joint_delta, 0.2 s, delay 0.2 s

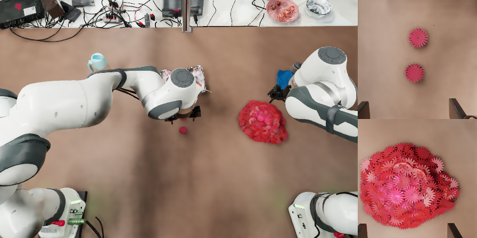R joints 6 -17 14 -150 5 134 52, 387 -384 205, 0 0 -100, -60 -80 0, 87. L joints -42 23 -15 -111 8 132 -71, 350 18 144, 0 0 -100, 17 -99 0, 88. Camera -2 4 1070, 36 3 -93, 2 -100 -2

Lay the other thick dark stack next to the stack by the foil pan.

done
